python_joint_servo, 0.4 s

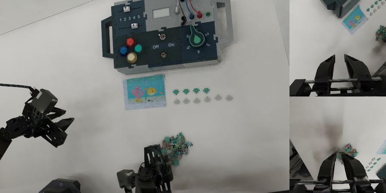R joints 67 22 39 -19 30 -19, 147 -20 22, 14 -4 -99, 97 22 13, 16. L joints 4 -11 51 -23 37 57, 282 265 137, 24 -22 -94, -61 -79 3, 30. Camera 292 -200 859, 7 29 -95, 2 -96 -29
right.servo_j([1.165, 0.390, 0.686, -0.333, 0.525, -0.327])
right.gripper.move(0.016)
left.servo_j([0.067, -0.191, 0.895, -0.404, 0.654, 1.002])
left.gripper.move(0.030)

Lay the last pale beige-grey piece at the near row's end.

right.servo_j([1.084, 0.312, 0.723, -0.302, 0.543, -0.424])
right.gripper.move(0.010)
